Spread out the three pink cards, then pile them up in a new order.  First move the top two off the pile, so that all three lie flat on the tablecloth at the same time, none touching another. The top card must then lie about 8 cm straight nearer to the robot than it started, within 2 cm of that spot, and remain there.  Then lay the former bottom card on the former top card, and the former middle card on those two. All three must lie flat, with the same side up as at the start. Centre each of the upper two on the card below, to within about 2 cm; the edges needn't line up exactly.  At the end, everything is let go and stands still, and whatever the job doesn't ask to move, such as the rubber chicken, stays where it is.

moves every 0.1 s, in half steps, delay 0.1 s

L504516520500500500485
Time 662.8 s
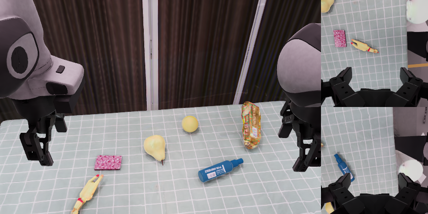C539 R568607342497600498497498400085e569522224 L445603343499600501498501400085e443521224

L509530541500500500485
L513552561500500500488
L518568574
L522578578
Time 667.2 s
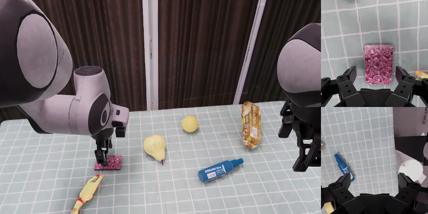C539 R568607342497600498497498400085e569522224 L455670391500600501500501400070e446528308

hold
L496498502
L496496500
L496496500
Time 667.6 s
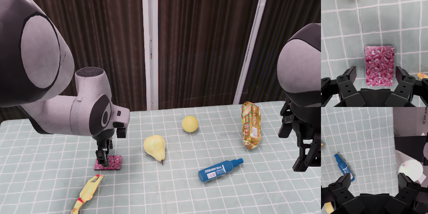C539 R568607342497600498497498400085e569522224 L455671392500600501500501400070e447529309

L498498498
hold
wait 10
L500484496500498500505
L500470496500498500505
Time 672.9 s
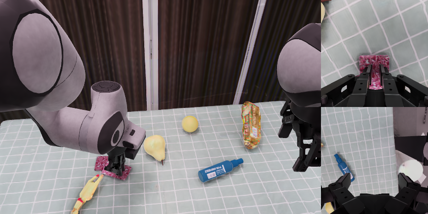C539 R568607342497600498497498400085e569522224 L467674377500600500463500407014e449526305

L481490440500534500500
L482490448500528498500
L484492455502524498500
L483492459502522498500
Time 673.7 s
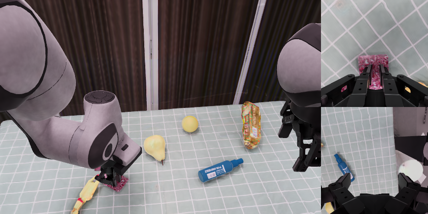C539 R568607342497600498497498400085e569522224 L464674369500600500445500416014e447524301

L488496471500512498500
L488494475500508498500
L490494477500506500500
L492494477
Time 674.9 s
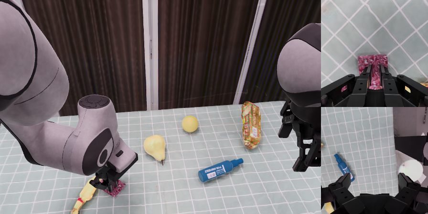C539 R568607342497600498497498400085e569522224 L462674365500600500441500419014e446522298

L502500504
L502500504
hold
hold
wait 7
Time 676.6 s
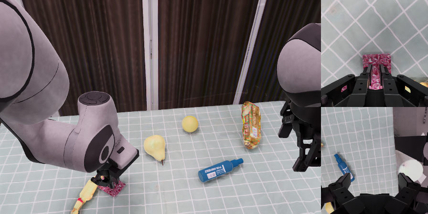C539 R568607342497600498497498400085e569522224 L463671367501600502445502417014e447521297

L507480537496462502500
L503478562496460502500
L498480582496460502500
L494490572496468502500
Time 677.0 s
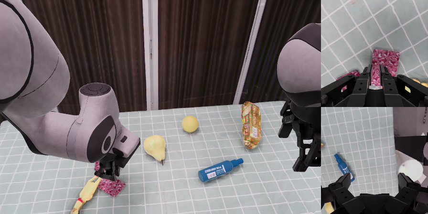C539 R568607342497600498497498400085e569522224 L464667374501600503461503408014e447522297

L479504569496470502500
L469514562494470502500
L463516557494472502500
L473516540494480502500
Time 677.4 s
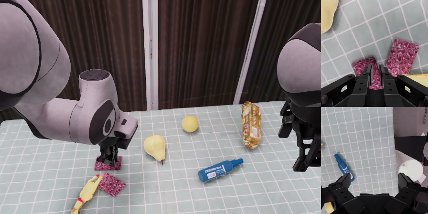C539 R568607342497600498497498400085e569522224 L460666384500600503475503403014e446524301

L475518532494476502500
L478520524494470502500
L480518519494474502500
L487520511496470502500
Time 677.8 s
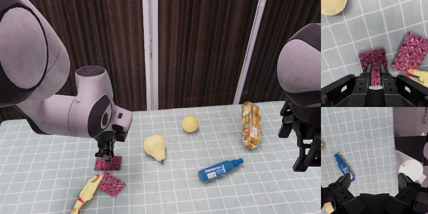C539 R568607342497600498497498400085e569522224 L457668389500600502486502401014e446526304

L494520506496466502500
L498524502496472502500
L500524502496482502500
L500526504498490502500
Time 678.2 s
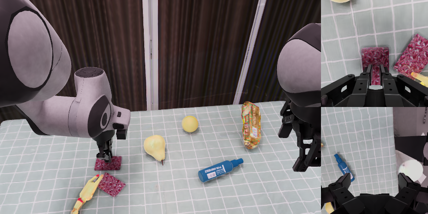C539 R568607342497600498497498400085e569522224 L456669389500600501498501400014e446527306

L498528504
L498526506
L497524508
L497518508
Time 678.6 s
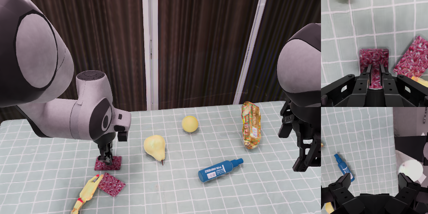C539 R568607342497600498497498400085e569522224 L457672388500600500500500400014e446528308

L497514508
L497510508
L497508508
L497508508
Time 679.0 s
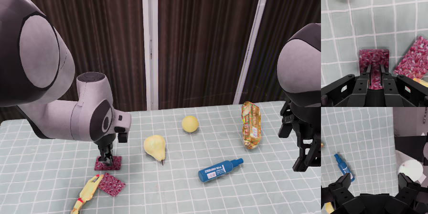C539 R568607342497600498497498400085e569522224 L457673389500600500501500400014e446529309

L498508506
L498506504
L498504502
hold
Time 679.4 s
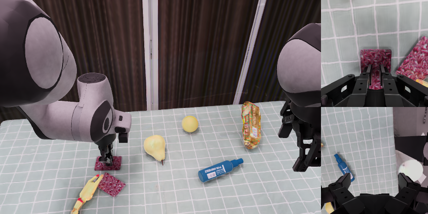C539 R568607342497600498497498400085e569522224 L456674389500600501502501400014e447530310

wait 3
L499502508
L501504516
L503506536
L504506550
L507506569
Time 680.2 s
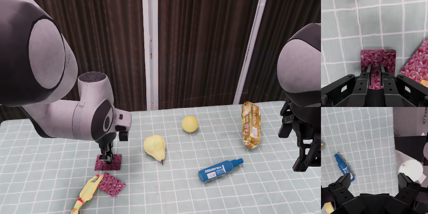C539 R568607342497600498497498400085e569522224 L457674392500600502502502400014e447531311

L508506577
L508508579
L506508573494500502500
L505508563494500502500
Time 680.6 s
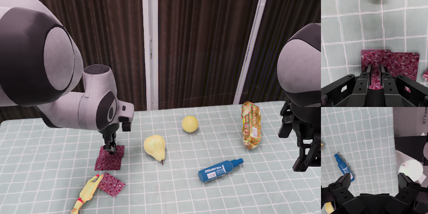C539 R568607342497600498497498400085e569522224 L458674405500600503502503400014e447535316

L504506550494500502500
L503506542494500502500
L501506532494500502500
L502506526494500500500
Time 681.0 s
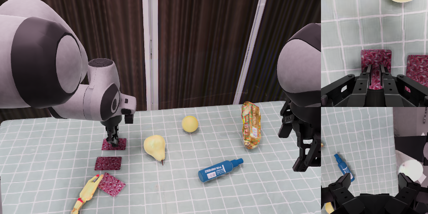C539 R568607342497600498497498400085e569522224 L459674412500600503502503400014e448539320

L500506522
L501504514
L501504514
L501502516
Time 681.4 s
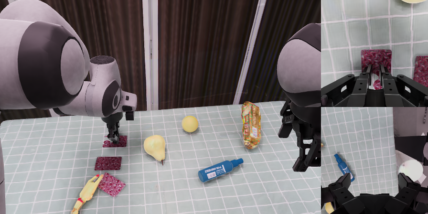C539 R568607342497600498497498400085e569522224 L459674414500600503502503400014e448541322

L501502518
L501502512
L500502504
hold
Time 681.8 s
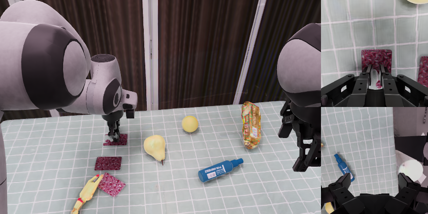C539 R568607342497600498497498400085e569522224 L459674417500600502502502400014e448542323

hold
hold
hold
hold
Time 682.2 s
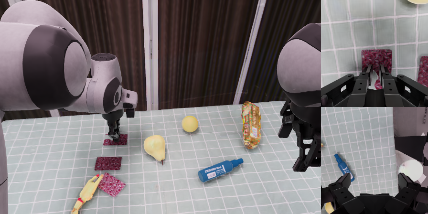C539 R568607342497600498497498400085e569522224 L459674417500600501502501400014e448542323

hold
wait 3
L500484496
L499466492
L501470490
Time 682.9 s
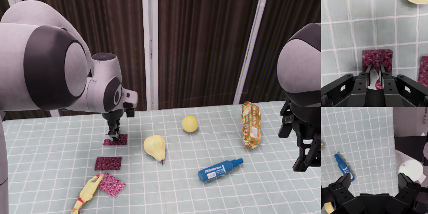C539 R568607342497600498497498400085e569522224 L459674417500600500502500400014e448542323

L501474490
L503472458500500500540
L506468428500500500540
L507466414500500500540
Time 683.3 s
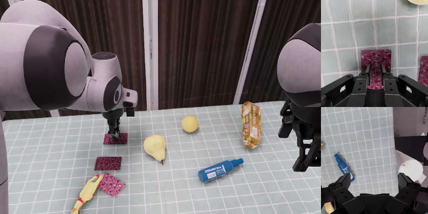C539 R568607342497600498497498400085e569522224 L459674416499600500502500400026e448541322

L510466396502500500540
L513468387504500498538
L513472385504500498530
L510472398506500498521
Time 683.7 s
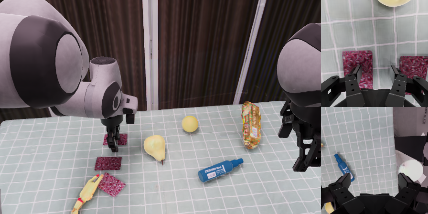C539 R568607342497600498497498400085e569522224 L460674406499600498502498400055e448537318

L509476410506498498513
L508480422506498498505
L507484430506498500500
L507484440506500500500
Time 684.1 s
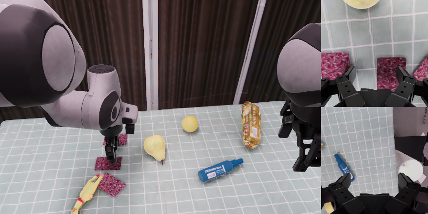C539 R568607342497600498497498400085e569522224 L461674395499600498502498400072e448533313

L506488454506500498500
L505492466506500498500
L502488474506500498500
L504492480506500498500
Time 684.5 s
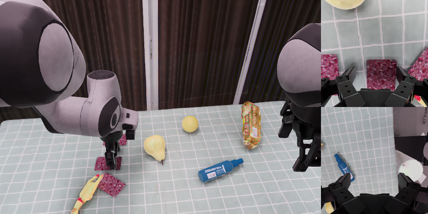C539 R568607342497600498497498400085e569522224 L461675392499600497501497400072e449532312

L503496482506500498500
L503496484506500500500
L503500484506500500500
L503502486506500500500
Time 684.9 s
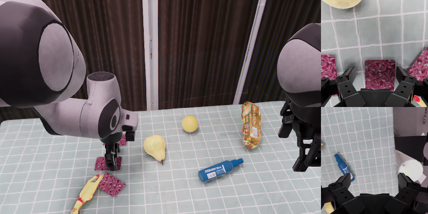C539 R568607342497600498497498400085e569522224 L461676391500600498501498400072e449532312

L503500486506500500500
L503498486506500500500
L503496486506498500500
L503494488506500500500
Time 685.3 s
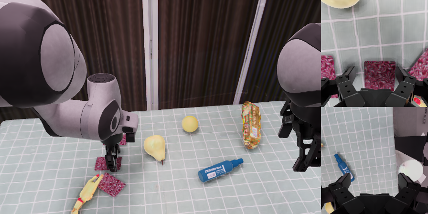C539 R568607342497600498497498400085e569522224 L461677391500600498501498400072e449532313

L501494488506500500500
L501494488506500500500
L501494486
L501492486
L501492486
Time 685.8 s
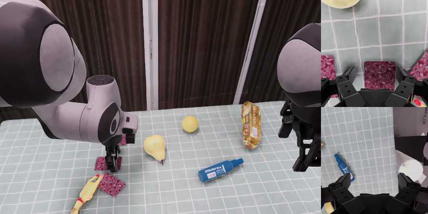C539 R568607342497600498497498400085e569522224 L461677391500600500502500400072e449532312

L501492492
L498492498
L496492502
L494494504
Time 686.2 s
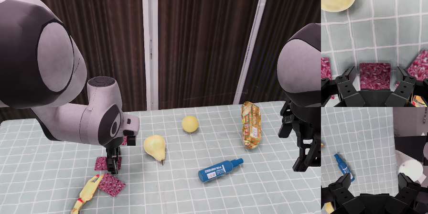C539 R568607342497600498497498400085e569522224 L462677389500600500501500400072e449531311

L496496504
hold
hold
hold
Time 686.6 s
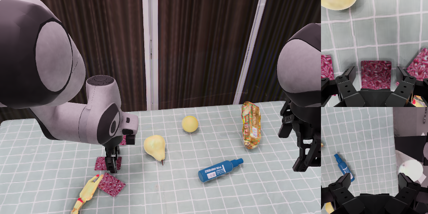C539 R568607342497600498497498400085e569522224 L461676389499600501501501400072e449530311

hold
L500502500500500500493
L500502500500500500493
L500502500500500500491
hold
L500502500500500500492
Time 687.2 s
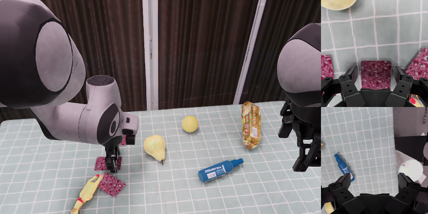C539 R568607342497600498497498400085e569522224 L461676389499600501501501400063e449530311

hold
L500502500500500500494
hold
hold
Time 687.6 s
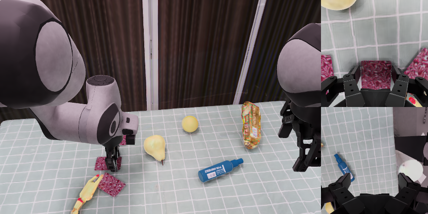C539 R568607342497600498497498400085e569522224 L461676389499600501501501400054e449530311

hold
L502486500
L504468500
L518460495500510500500
L533454489498520500500
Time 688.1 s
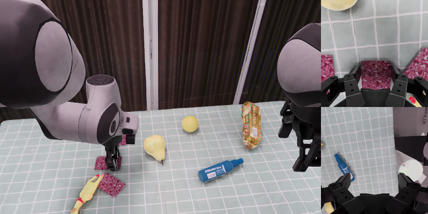C539 R568607342497600498497498400085e569522224 L462674390499600502501502400054e449530310

L555460466498536500500
L570470447496548500500
L554480452496538500500
L545486439496538500500
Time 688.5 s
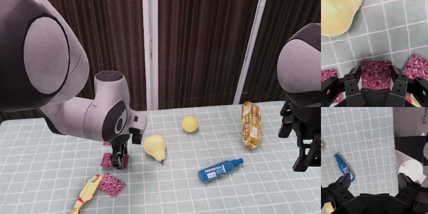C539 R568607342497600498497498400085e569522224 L471671386499600502485501401054e450527306

L538490429498542500500
L529490434498538500500
L520494425500542498500
L510496423502546498500
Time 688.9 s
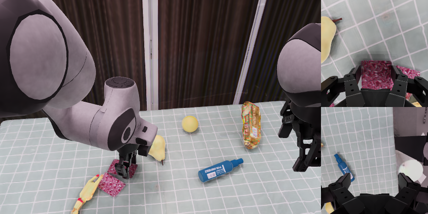C539 R568607342497600498497498400085e569522224 L476671376499600499468499405054e451525303

L501496436502538498500
L484500445502538498500
L475502456504536496500
L472502470504532496500
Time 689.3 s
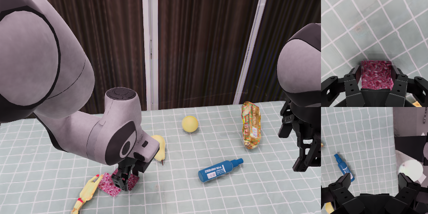C539 R568607342497600498497498400085e569522224 L476672367499600499453498412054e451523299

L470502480504524496500
L471500490504516498500
L474498496504512498500
L478496502502510498500
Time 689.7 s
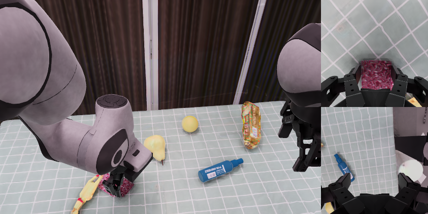C539 R568607342497600498497498400085e569522224 L472674364499600499445499416054e450522298

L479496506502508498500
L479496508502508498500
L483496507502506498500
L483500509502506498500
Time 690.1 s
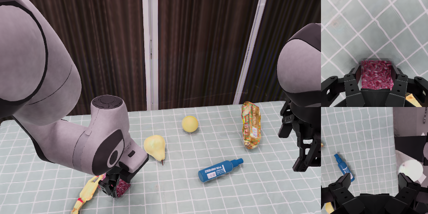C539 R568607342497600498497498400085e569522224 L469674364499600499444499417054e449522299

L483502509502506498500
L485502507502506498500
L489502507502506498500
L491502507504506498500
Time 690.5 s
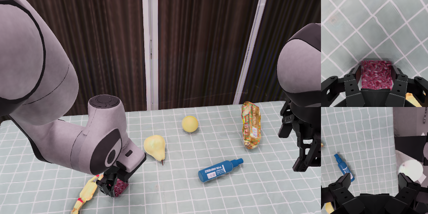C539 R568607342497600498497498400085e569522224 L467674364499600499444499417054e448522299

L494502506504506498500
L496502506502506498500
L496502506
L496502506
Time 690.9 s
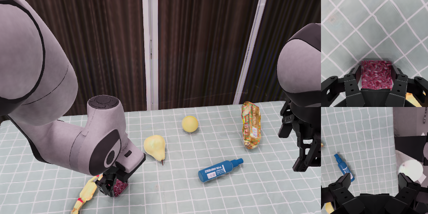C539 R568607342497600498497498400085e569522224 L467674364499600500443499418054e448522299

L498502504
hold
hold
L504504500
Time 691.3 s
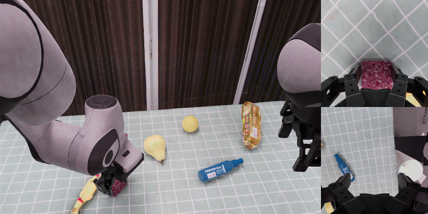C539 R568607342497600498497498400085e569522224 L466674365500600501442500419054e448522299

L504504500
hold
hold
hold
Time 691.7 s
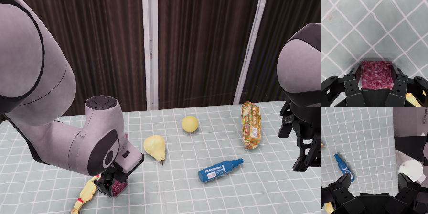C539 R568607342497600498497498400085e569522224 L466675365500600500441500419054e448523299

hold
hold
hold
hold
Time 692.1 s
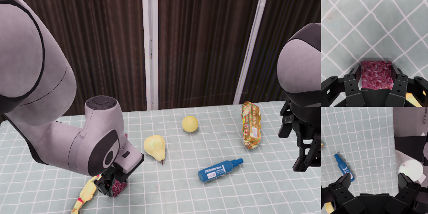C539 R568607342497600498497498400085e569522224 L466675365500600500442500419054e448523299

hold
hold
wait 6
L498498500500500500521
L498498500500500500521
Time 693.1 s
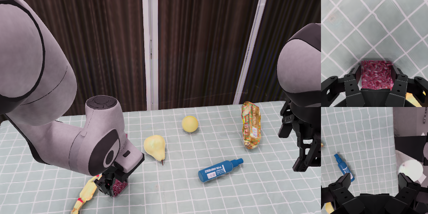C539 R568607342497600498497498400085e569522224 L467675365500600501442500419057e448523299

L498490500500490500518
L498482500500482500510
L499476510500476500500
L500470522500472502500
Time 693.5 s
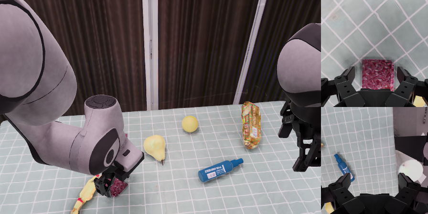C539 R568607342497600498497498400085e569522224 L467674366501600501445501417075e448523299

L498468546500470502500
L499470568498470502500
L497476566498474504500
L494488574496476504500
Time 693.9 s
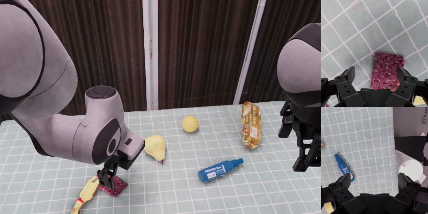C539 R568607342497600498497498400085e569522224 L467671373502600502455503411075e448523300

L492498580496478504500
L491504590496478504500
L492506572496482504500
L492508574494482504500
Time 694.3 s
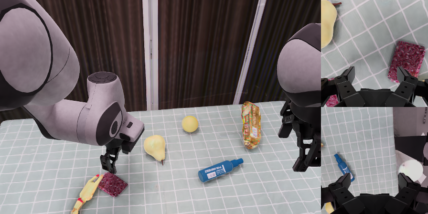C539 R568607342497600498497498400085e569522224 L466669387501600503463503407075e447526305

L490508577494480504500
L489504589496478504500
L490504577496480504500
L486506579496480504500
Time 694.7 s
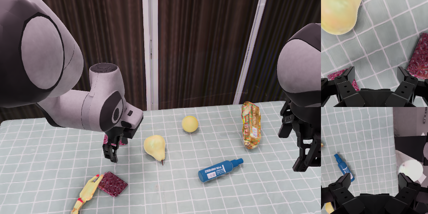C539 R568607342497600498497498400085e569522224 L465669396502600502469503405075e447530311

L484508579496478504500
L484506579496478504500
L487504561496482504500
L488506551496482504500
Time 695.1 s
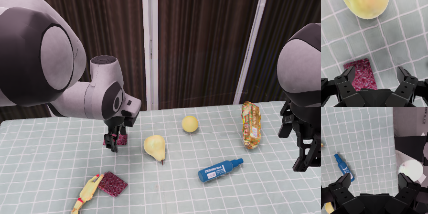C539 R568607342497600498497498400085e569522224 L463670409502600502477503403075e447536317

L489506543496480504500
L489506539496478504500
L490502531496482506500
L492504521496478506500
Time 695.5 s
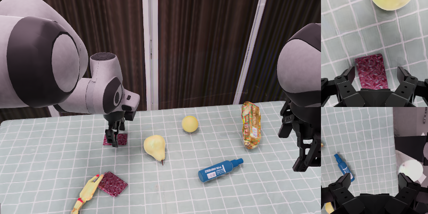C539 R568607342497600498497498400085e569522224 L461672415502600502484502401075e447539321

L495506512496474506500
L498506506496470504500
L498504502496468504500
L496506502498476504500
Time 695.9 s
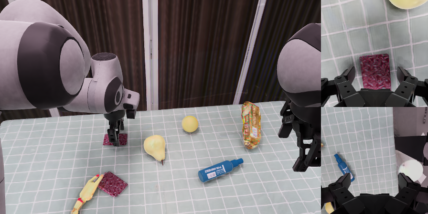C539 R568607342497600498497498400085e569522224 L462674416502600501494502400075e448541322

L494508502498482506500
L494506502498488506500
L496506504500492506500
L496506506500492504500
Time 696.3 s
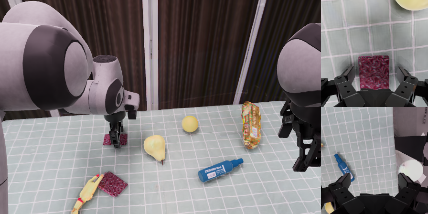C539 R568607342497600498497498400085e569522224 L461676415502600500500500400075e448542323

L496502506500494504500
L495498508502494504500
L495496508502494504500
L495496508502494504500
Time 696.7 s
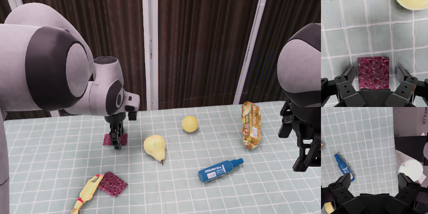C539 R568607342497600498497498400085e569522224 L462677415502600500500500400075e449543324

L495496508502494504500
L495496508502494504500
L496496506502494504500
L496498504
hold
